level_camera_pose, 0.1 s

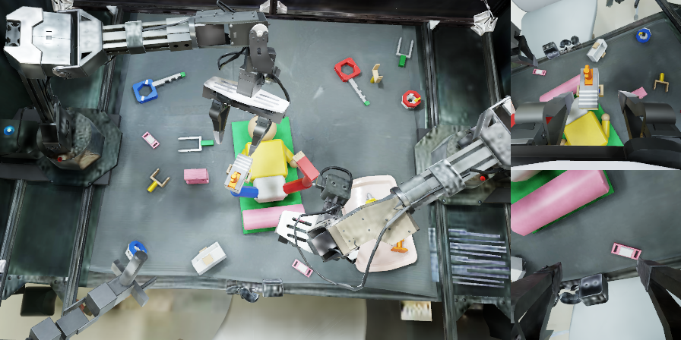R 107 771 77, -10 99 11, 94 13 -32, 65. L -29 673 243, -16 80 -58, -92 10 39, 56. Camera 909, 1 96 28, 100 -1 0
R527693269490599511594513468065 L493668311484580442408510539056

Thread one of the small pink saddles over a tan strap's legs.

R530700264495600506591508459065 L488667307490585449408512538056
